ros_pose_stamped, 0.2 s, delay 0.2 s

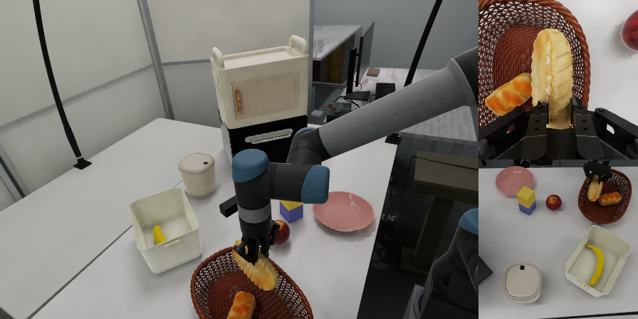R 454 274 146, 0 -1 -100, -32 -95 1, 22. Camera 170 690 758, 51 -68 -53, -83 -55 -10
pose: {position: {x: 0.4539, y: 0.2738, z: 0.1459}, orientation: {x: 0.987, y: -0.160, z: -0.002, w: 0.004}}
gripper: {position: 0.0220}

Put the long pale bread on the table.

pose: {position: {x: 0.4415, y: 0.2504, z: 0.1464}, orientation: {x: 0.986, y: -0.163, z: -0.002, w: 0.017}}
gripper: {position: 0.0000}
